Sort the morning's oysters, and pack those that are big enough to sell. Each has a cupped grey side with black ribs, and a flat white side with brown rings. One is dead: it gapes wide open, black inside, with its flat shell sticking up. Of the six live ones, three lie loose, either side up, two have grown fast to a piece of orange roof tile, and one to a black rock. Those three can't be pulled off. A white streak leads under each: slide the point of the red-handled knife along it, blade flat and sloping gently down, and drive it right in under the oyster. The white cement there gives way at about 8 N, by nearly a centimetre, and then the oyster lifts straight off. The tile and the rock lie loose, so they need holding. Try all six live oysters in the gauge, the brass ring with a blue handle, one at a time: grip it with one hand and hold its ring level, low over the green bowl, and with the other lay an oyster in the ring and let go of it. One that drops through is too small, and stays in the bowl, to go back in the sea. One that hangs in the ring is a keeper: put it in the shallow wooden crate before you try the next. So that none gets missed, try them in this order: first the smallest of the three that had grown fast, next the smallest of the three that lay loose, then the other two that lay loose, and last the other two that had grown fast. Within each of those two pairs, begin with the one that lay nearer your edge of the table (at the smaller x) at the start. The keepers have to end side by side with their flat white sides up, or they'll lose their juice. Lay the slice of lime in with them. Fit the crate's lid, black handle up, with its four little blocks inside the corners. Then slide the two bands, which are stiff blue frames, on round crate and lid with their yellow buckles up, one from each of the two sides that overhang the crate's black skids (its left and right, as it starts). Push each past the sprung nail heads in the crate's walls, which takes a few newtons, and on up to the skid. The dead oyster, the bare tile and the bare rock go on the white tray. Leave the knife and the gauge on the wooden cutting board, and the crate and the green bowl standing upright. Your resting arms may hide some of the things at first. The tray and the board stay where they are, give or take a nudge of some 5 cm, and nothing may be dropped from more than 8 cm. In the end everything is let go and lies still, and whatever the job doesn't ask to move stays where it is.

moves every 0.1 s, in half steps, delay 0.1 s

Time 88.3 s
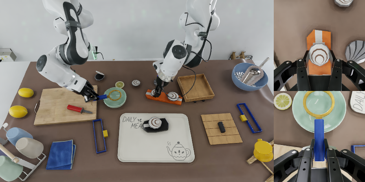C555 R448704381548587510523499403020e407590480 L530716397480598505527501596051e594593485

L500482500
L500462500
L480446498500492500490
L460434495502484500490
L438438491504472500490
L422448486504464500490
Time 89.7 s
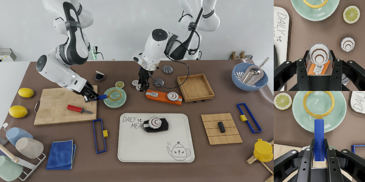C555 R447704381548587510523499403020e407590480 L506699395480598494483502598051e590594485

L395494466504468500490
L395496464506466500490
L397500464506462500490
L421504464506470498490
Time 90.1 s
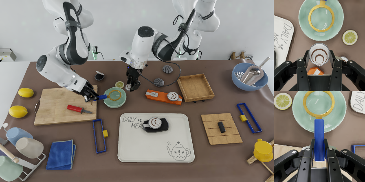C555 R447704381548587510523499403020e407590480 L489696393480597490463501593051e585597479

L423508464504466498490
L427512464504464496490
L443512469504472496490
L445520471504484496490
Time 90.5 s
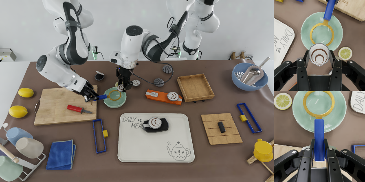C555 R447704381548587510523499403020e407590480 L480696391480597488449500586051e580601475

L453526471504494496490
L457530471502496496490
L467528473
L476532477502500494490
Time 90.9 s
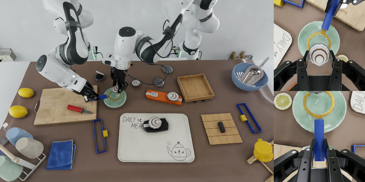C555 R447704381548587510523499403020e407590480 L473697389480597488445499583051e576604472

L484532480502500494490
L490534480502500494490
L492528482
L492530482
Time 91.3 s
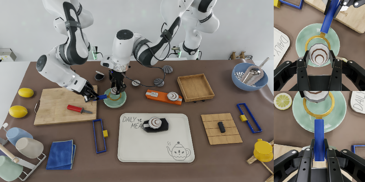C555 R447704381548587510523499403020e407590480 L472700389481597488445499583051e574606470

L492530482
L492528482
L492526482
L490526480
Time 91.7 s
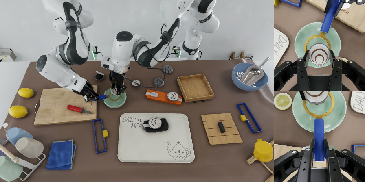C555 R447704381548587510523499403020e407590480 L472702389481598489445499584051e574607470

L490524480
L490520480
L490518480
L490516480
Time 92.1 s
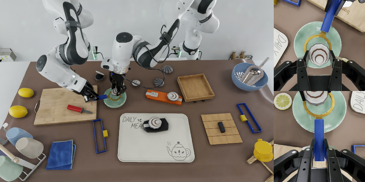C555 R447704381548587510523499403020e407590480 L473703389482598489445499584051e574607469

L490516480
L490516480
L488516484
L490512488
L494506494
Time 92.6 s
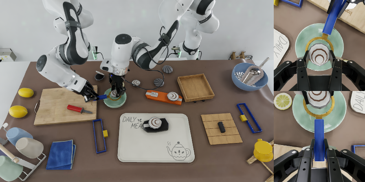C555 R447704381548587510523499403020e407590480 L472704387483598488445500583051e572608469

hold
L504496500
L506494502
L506496504
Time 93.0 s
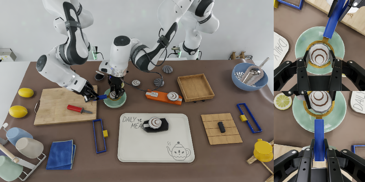C555 R447704381548587510523499403020e407590480 L470705386482598488445500583051e571610467

L508498506
L508498506
L506498504
L506496504
L506496504
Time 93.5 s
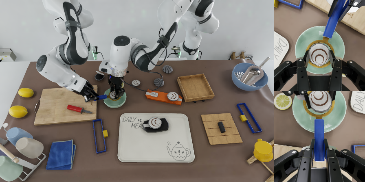C555 R447704381548587510523499403020e407590480 L471705386483598489445500583051e571610468

L504496504
L504498502
L504500502
L504502502
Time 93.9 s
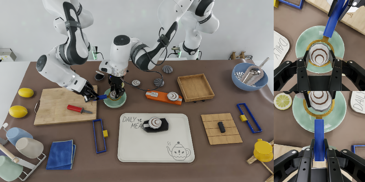C555 R447704381548587510523499403020e407590480 L471704386483598489445500583051e571610468

L502502502
L502502502
L502502502
L502502502500500500520
L502502502500500500520
L502500500500500500520
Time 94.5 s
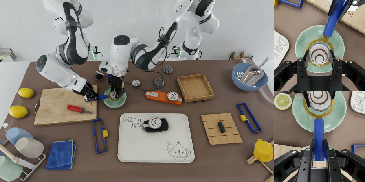C555 R447704381548587510523499403020e407590480 L471705387483598489445500583054e571609468

L500500500500500500514
hold
hold
hold
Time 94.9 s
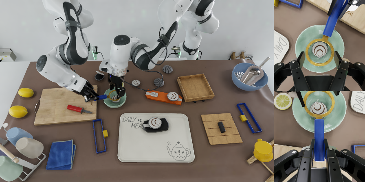C555 R447704381548587510523499403020e407590480 L471705387483598489445500583071e572609468

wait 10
L500480500
L500458500
L508448506500498502500
L518442512500496502500
L539460531502490502500
L561482549502488500500
